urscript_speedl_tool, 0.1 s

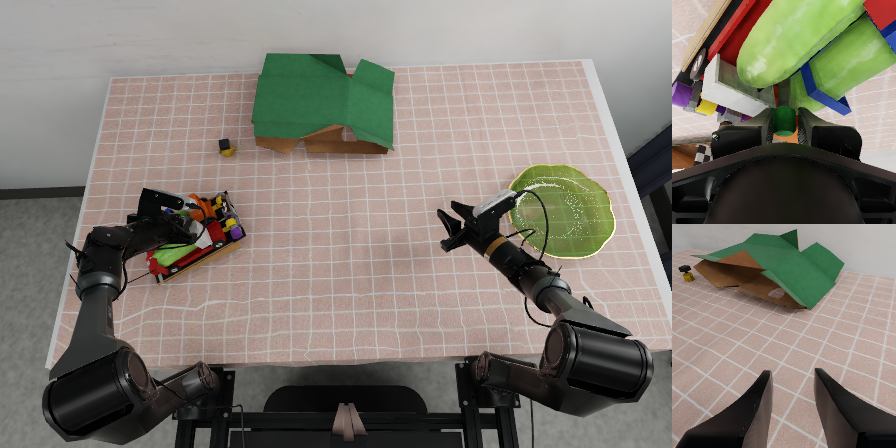R 227 799 350, -49 41 77, 84 0 54, 30. L -346 791 327, 20 80 56, -95 2 32, 20. Camera 915, -2 93 37, 100 2 0

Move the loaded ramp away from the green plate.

speedl(in_tool([0.000, 0.000, 0.000, 0.00, 0.00, 0.00]), a=5) # right
rq_move(179) # right
speedl(in_tool([0.038, 0.121, -0.025, 0.03, -0.01, 0.06]), a=5) # left
rq_move(255) # left
